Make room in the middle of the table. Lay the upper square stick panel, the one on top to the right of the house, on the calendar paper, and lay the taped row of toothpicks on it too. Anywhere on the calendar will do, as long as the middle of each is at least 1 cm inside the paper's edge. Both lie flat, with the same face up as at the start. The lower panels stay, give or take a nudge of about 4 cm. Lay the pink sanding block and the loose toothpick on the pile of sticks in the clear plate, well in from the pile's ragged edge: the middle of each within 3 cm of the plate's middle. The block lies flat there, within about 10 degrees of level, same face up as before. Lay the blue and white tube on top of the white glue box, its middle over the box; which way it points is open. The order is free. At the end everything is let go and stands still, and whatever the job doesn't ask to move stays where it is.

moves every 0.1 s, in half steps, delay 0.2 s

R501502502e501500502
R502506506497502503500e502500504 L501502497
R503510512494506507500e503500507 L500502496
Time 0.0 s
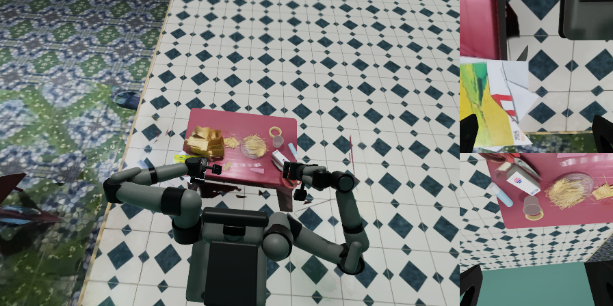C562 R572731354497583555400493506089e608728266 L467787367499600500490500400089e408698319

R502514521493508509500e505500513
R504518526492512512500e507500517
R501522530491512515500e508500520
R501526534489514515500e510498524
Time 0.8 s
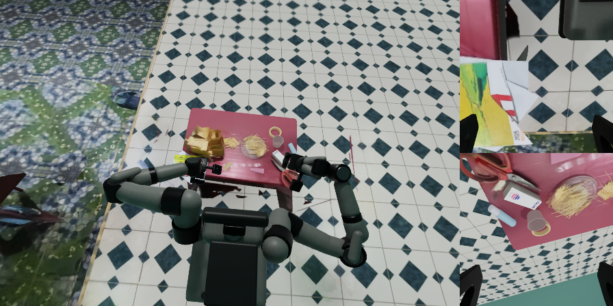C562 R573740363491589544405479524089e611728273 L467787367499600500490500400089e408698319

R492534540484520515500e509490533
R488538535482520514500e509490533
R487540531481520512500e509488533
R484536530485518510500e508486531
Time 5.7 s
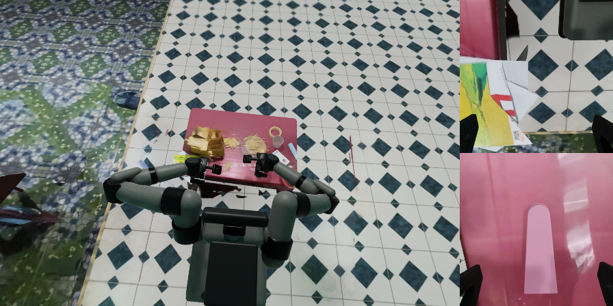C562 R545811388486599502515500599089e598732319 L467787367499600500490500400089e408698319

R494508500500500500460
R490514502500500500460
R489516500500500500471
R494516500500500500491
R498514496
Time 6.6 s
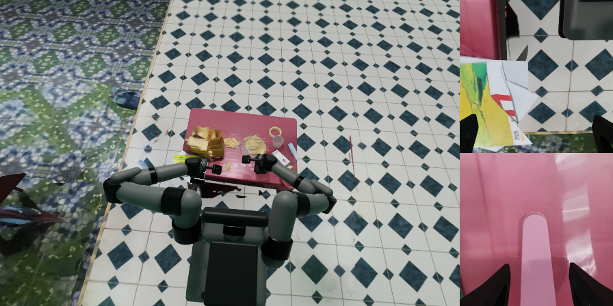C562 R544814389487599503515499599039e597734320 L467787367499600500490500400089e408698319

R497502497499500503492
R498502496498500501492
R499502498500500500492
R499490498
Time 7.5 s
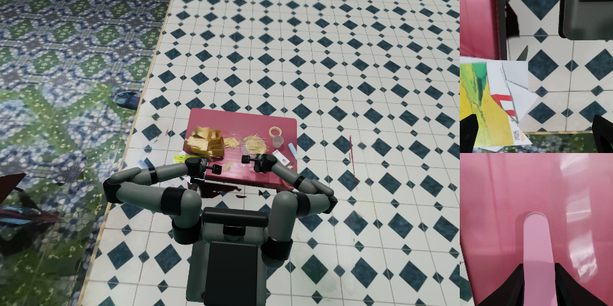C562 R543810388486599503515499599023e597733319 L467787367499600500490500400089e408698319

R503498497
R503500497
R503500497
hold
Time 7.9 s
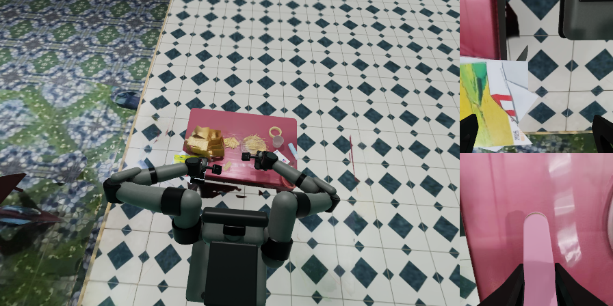C562 R543806389487599504515498599023e598730320 L467787367499600500490500400089e408698319

hold
hold
R500498526498514501490
R498496555500528500490
R492492577503534501490
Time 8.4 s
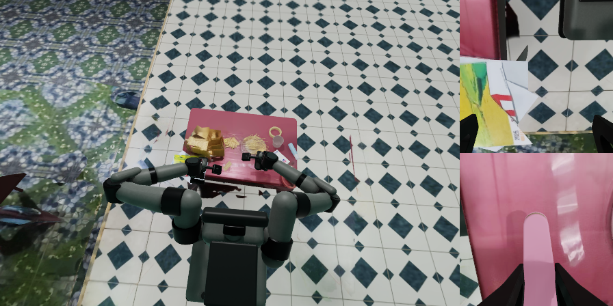C562 R544806389487599503517499599023e597731321 L467787367499600500490500400089e408698319

R482490578503532503490
R488492555503520501490
R489492554503522501490
R494492565502530499490
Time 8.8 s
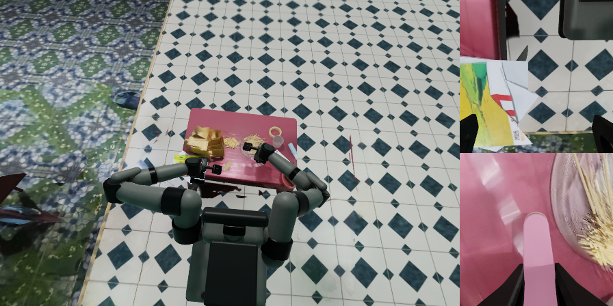C562 R545806401487599505538500592023e590735327 L467787367499600500490500400089e408698319

R494490554502522499490
R487486557504520500490
R492488570504530500490
R497492555504522498490
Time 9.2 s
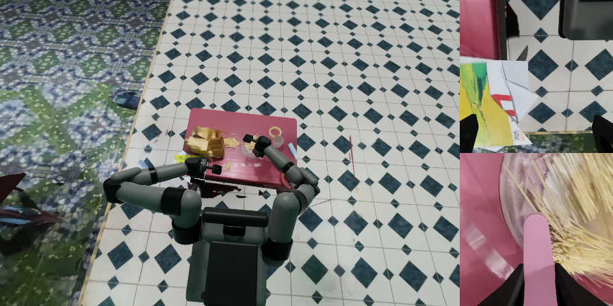C562 R544806410488599506553501584023e582737333 L467787367499600500490500400089e408698319

R488488555504520500490
R491492568504530498490
R497510566504528498490
R484524550504516498490
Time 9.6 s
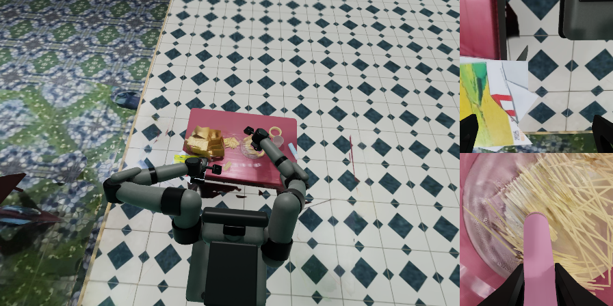C562 R545806420489599508569501573023e572737340 L467787367499600500490500400089e408698319

R483526526
R490522508
R496510506
R502510504
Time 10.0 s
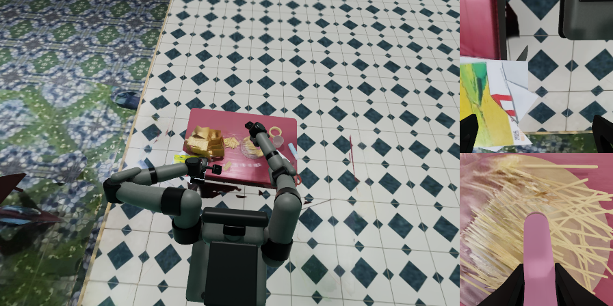C562 R544810428491599510577501564023e560736345 L467787367499600500490500400089e408698319

R502506504502498499514
R502502506502498499511
R502500504502500499508
R502498504
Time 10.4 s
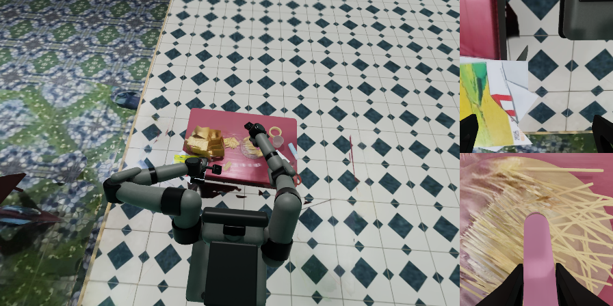C562 R544811428491599510576500565029e560737345 L467787367499600500490500400089e408698319

R500498504
R500500504
R502488504
R499476503
R500452500500500500488
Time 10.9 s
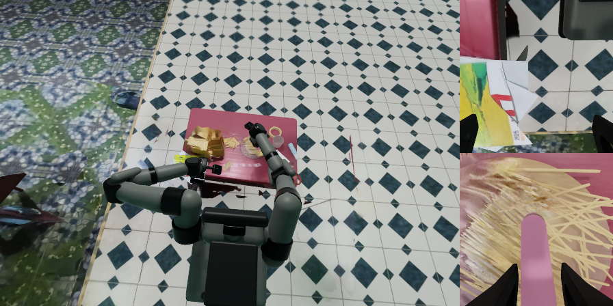C562 R544811429491599511577500564033e560736345 L467787367499600500490500400089e408698319

R502436499500500500488
R502450506502498499493
R502478504
hold
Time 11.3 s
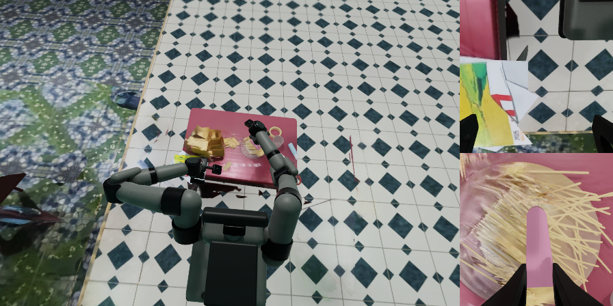C562 R544802429491599512577499564020e562735345 L467787367499600500490500400089e408698319

R499506492
R500504494
R500504494
hold
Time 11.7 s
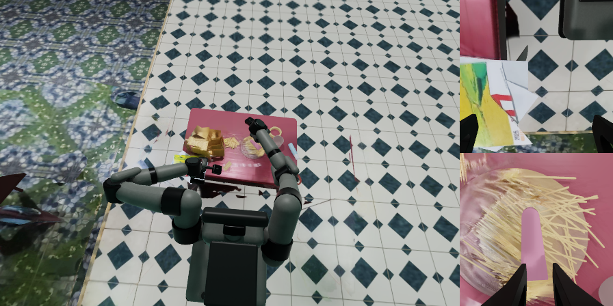C562 R544801430492599512576498565020e563733345 L467787367499600500490500400089e408698319

hold
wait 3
R472504490501506502500
R444508479504510505500
R449508486504506505500
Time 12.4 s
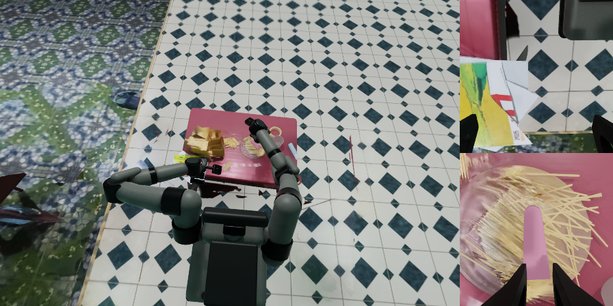C562 R544801429492599512577499564020e563734345 L467787367499600500490500400089e408698319

R446508485504506505500
R449506482507512501500
R431508478508512503500
R423514475507510506500
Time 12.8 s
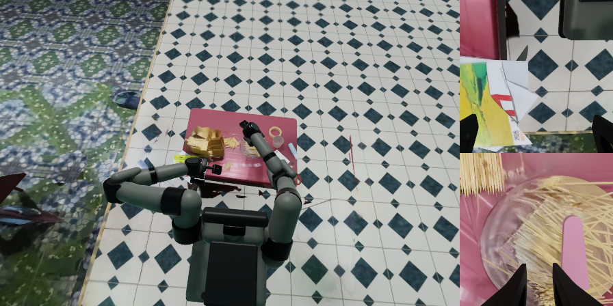C562 R534803424490598514580500560020e560740343 L467787367499600500490500400089e408698319

R436508481508510503500
R448506484508510503500
R458504487504508505500
R479500496
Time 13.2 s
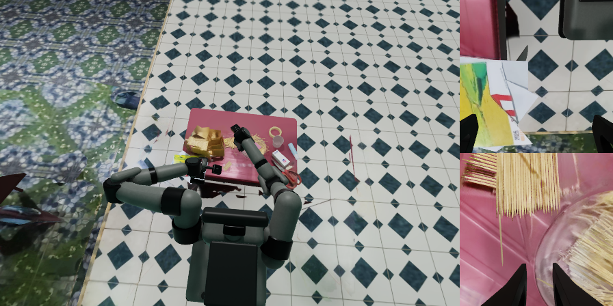C562 R520805419489597519584499554020e554749340 L467787367499600500490500400089e408698319

R487506499
R489512500502504499500
R487514499
R491516499504504498500
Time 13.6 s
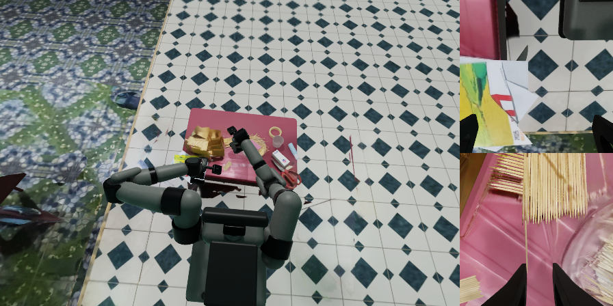C562 R515806417487597521585500552020e552751338 L467787367499600500490500400089e408698319

R498510505
R495508504
R494504507504504500500
R496506506
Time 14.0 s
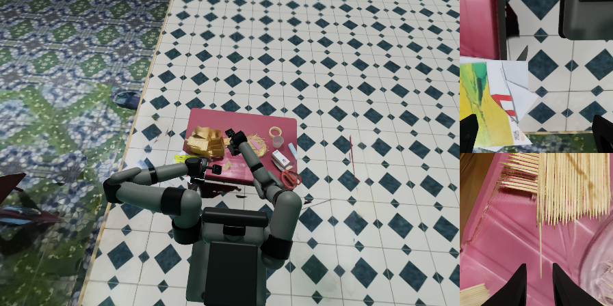C562 R513810415487597520586500551020e549754337 L467787367499600500490500400089e408698319

R497510503e500500500
R501502508e504494505
R503498507
R509494511
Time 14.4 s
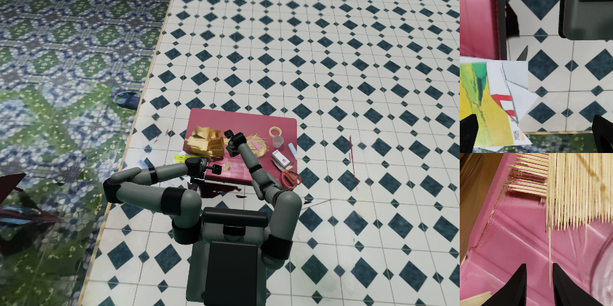C562 R511812415487597521586501550020e548755336 L467787367499600500490500400089e408698319

R507496508
R508496510
R507496508
R506496509
R504498505
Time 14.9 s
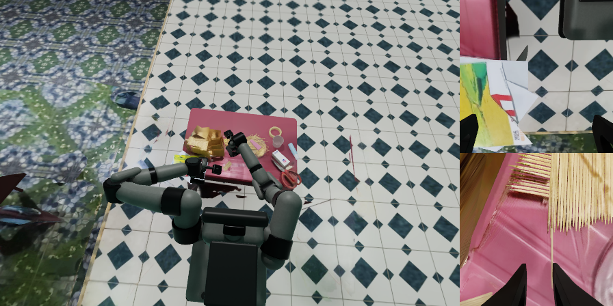C562 R511812415487597521586501550020e549755336 L467787367499600500490500400089e408698319

R502498504
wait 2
R503504503
R506508504
R506510504
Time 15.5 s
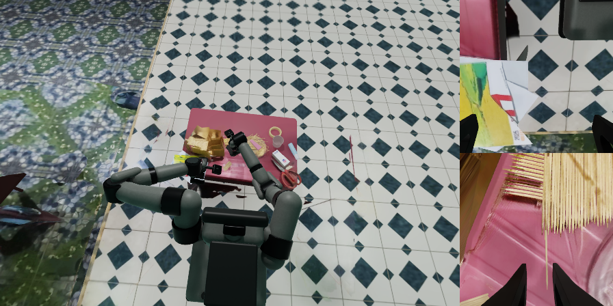C562 R511812416487597522587500550020e549754337 L467787367499600500490500400089e408698319

R504510505
R503510503
R501510502
R496508502
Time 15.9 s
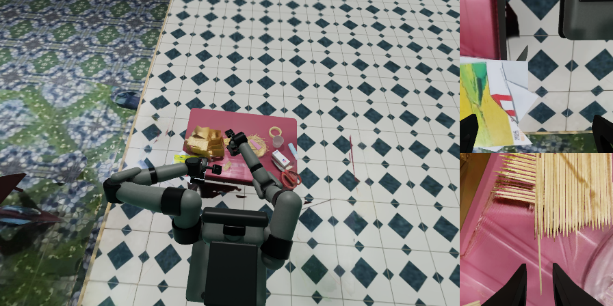C562 R512813417488597523587499550020e549754337 L467787367499600500490500400089e408698319

R496508502
R496506500e507490506
R494504500e507490508
R498506501
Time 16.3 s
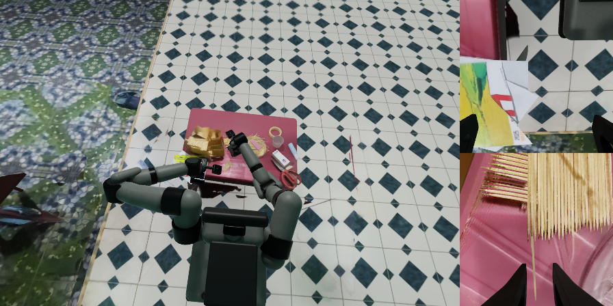C562 R513815418488597523587499549020e549754337 L467787367499600500490500400089e408698319

R497508499
R500500500
R500500500500500500500
hold
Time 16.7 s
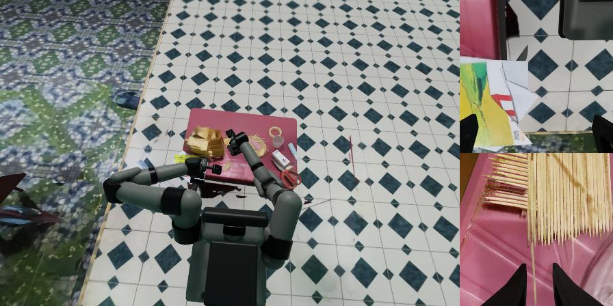C562 R513815418488597523587499549020e550752338 L467787367499600500490500400089e408698319

R497502497
R495504498
R495508498
R497508497498500501480
R498506496500500500480
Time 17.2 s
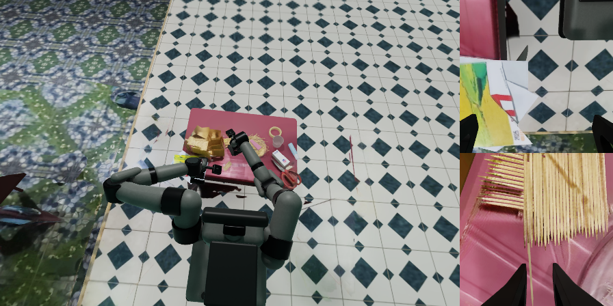C562 R513815419488596523587499549020e550752338 L467787367499600500490500400089e408698319

R499504498500500500493
R503506497
R501506497
R501504497
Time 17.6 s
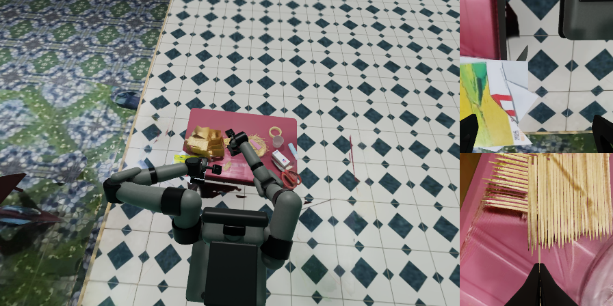C562 R513815419488596524587499549000e549752338 L467787367499600500490500400089e408698319

R501506497
R501508497
R503498497
R504488494
R507456491
R504426490e522494502
R498444494
R503476503
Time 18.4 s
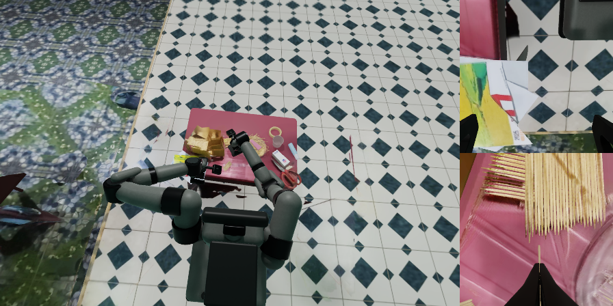C562 R514811417488597523587499549000e551753338 L467787367499600500490500400089e408698319

R504496500
hold
hold
hold
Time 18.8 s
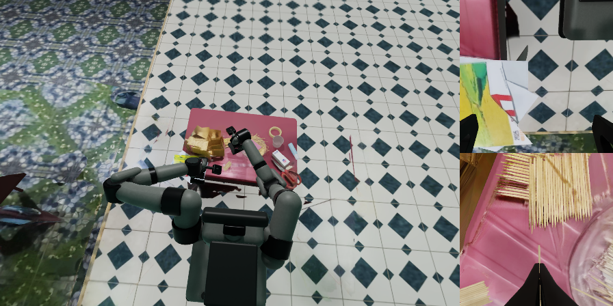C562 R514806417488596524587499549000e552752338 L467787367499600500490500400089e408698319

hold
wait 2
R526496511500494500500
R556494521500488500500
R561494523501490497500
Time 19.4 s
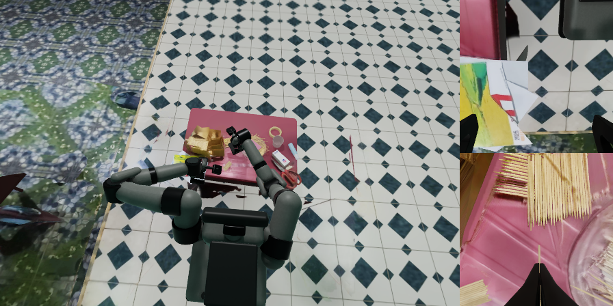C562 R514806417488597523587499550000e554751338 L467787367499600500490500400089e408698319

R564492524501490497500
R554494521501484502500
R573494525500484500500e554424515
R565492523501492497500e535440512
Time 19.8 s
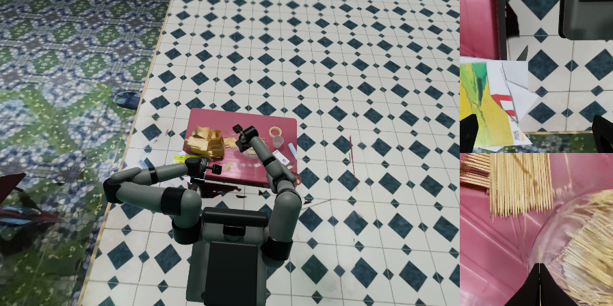C562 R524805420485596522582500557000e563743341 L467787367499600500490500400089e408698319

R553508519499492498500
R538526519500488500500
R537530511499490498500
R521520504
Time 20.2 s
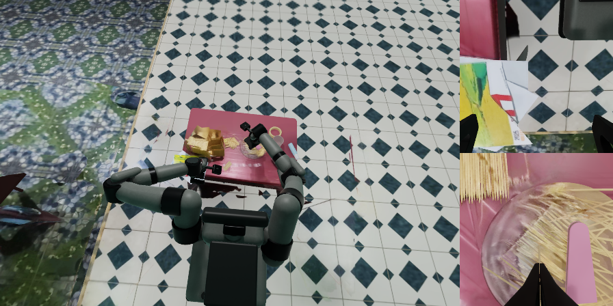C562 R535806425483596521578500562000e570733343 L467787367499600500490500400089e408698319

R503512503
R496510502
R496510500
R496506500499498498514
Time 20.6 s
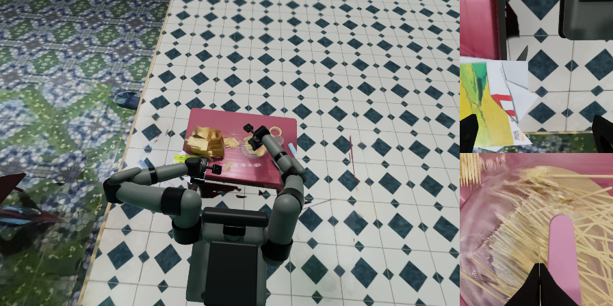C562 R540810426483597520577500564000e570732343 L467787367499600500490500400089e408698319

R497506499499498498510
R496502500500498500507
hold
hold
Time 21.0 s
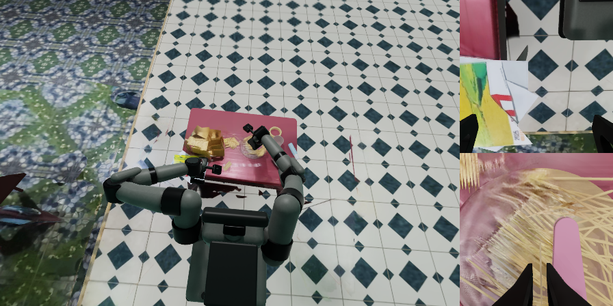C562 R539811426484597520577500564011e569732343 L467787367499600500490500400089e408698319

hold
R497490499
R497478499
R497452499500500500537
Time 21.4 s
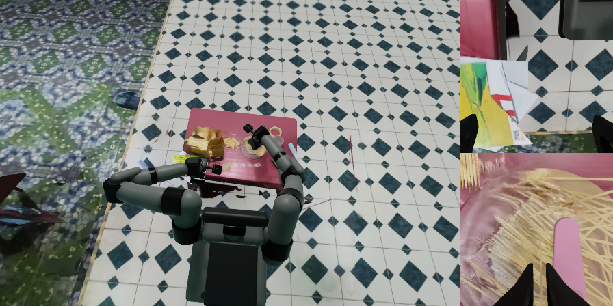C562 R539811426484597520577500564010e569732343 L467787367499600500490500400089e408698319

R502434499500500500537
R504450505502500499524
R503482503500500500505
R502502495
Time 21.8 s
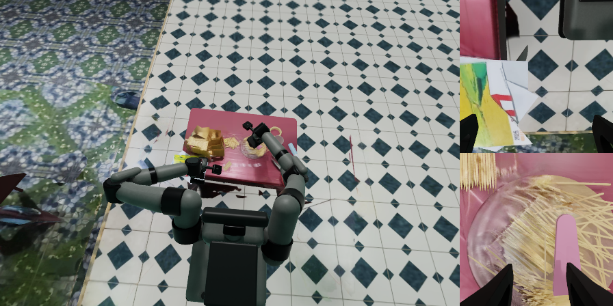C562 R538802426484596521576499565043e571729343 L467787367499600500490500400089e408698319

R501506493
R498504496
R500504496
R498504496
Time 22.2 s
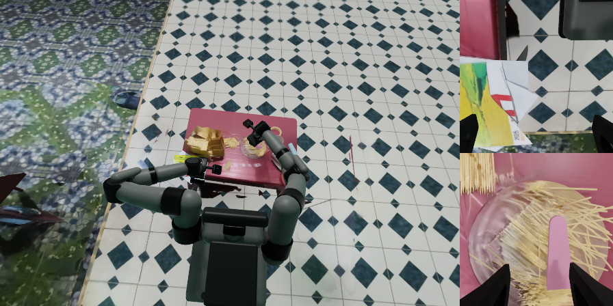C562 R539800427484596521576499565045e572728343 L467787367499600500490500400089e408698319

hold
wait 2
R565496502497512499500e524496490
R684484501495534498500e565482474
R738474501496542495500e579474466
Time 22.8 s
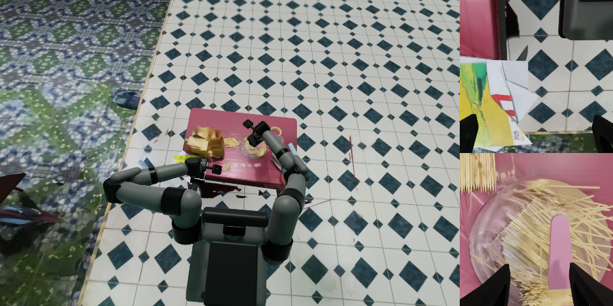C562 R539801426483597520576500565045e573727343 L467787367499600500490500400089e408698319

R667482497497528493500e551480477
R543492500500506496500
R468492511503494503500
R482492509
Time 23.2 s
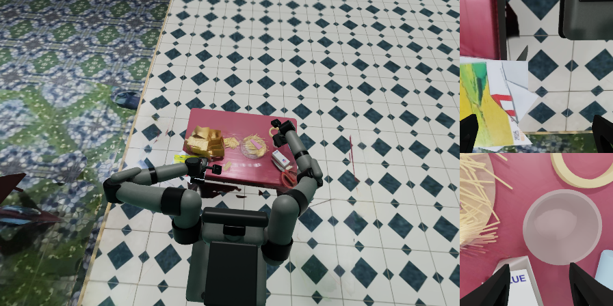C562 R574799424490598518589500546045e583725338 L467787367499600500490500400089e408698319

R500494504
R504496505
R502496504
R500496504
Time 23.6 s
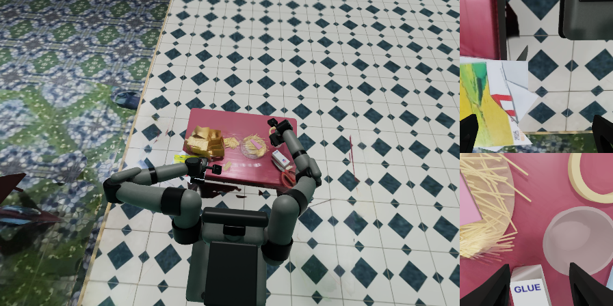C562 R570798425488597519587501549045e582725338 L467787367499600500490500400089e408698319

hold
R565508495500512500500e515502490
R684522475499534498500e544502471
R737528456496542495500e554500463
R664528451493528492500e536500472
R535514479495506498500
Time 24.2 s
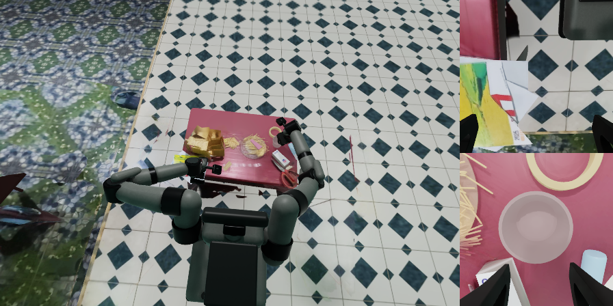C562 R588798425490597522592500538045e585725337 L467787367499600500490500400089e408698319

R463502511502494506500
R477496512
hold
R506500498
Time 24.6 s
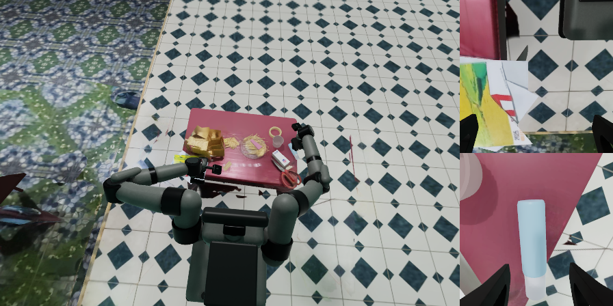C562 R600802420494598520595500532045e589725334 L467787367499600500490500400089e408698319

hold
hold
hold
hold
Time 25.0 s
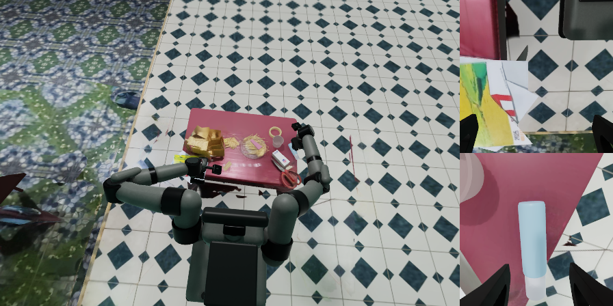C562 R601802420494598520595500531045e589725334 L467787367499600500490500400089e408698319

R497514499
R495528498
R495542498500498500500
R492552497
R493544499
R496534500
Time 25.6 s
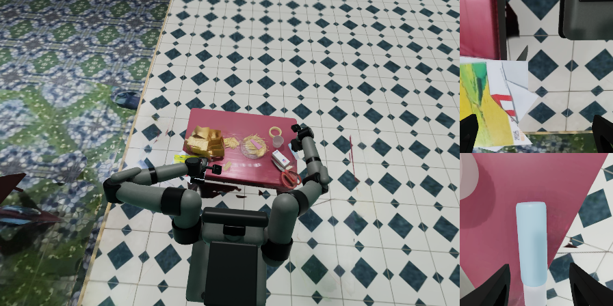C562 R601806420493598520595500532045e589727334 L467787367499600500490500400089e408698319

R499522503
R499520503
R499514503
R496510502
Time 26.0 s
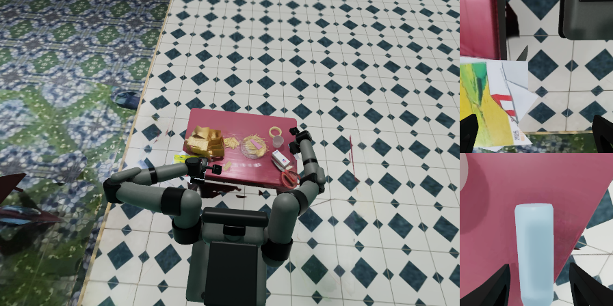C562 R600813419493598520595500532045e586730335 L467787367499600500490500400089e408698319

R498504501499500498473
R501502502499500498473
R501502502499500498485
hold
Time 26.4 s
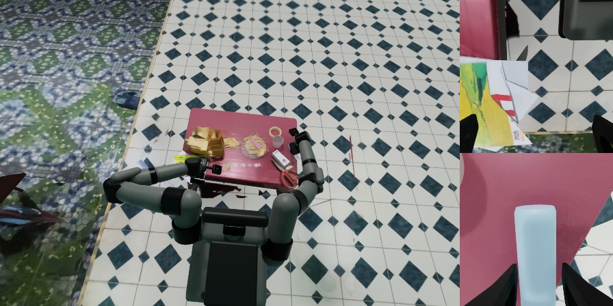C562 R600814419493598520595500532029e585730335 L467787367499600500490500400089e408698319

hold
hold
R498486501500500500506
R498472501
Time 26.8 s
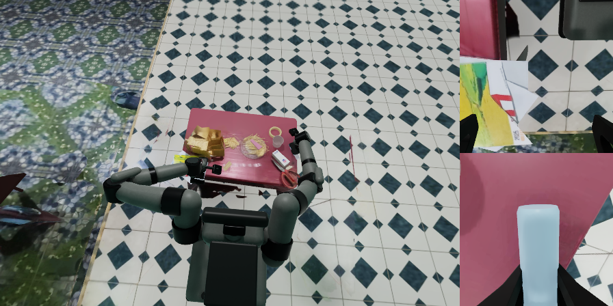C562 R600814419494598520595499532023e585730335 L467787367499600500490500400089e408698319

R498444501
R504424500
R508442503
R507474501
